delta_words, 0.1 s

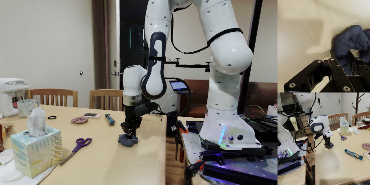R -27 373 672, 0 100 1, -63 1 -78, 24. Camera 387, 0 22 98, 100 -2 0

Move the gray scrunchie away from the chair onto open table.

R tipaway 0 close 19
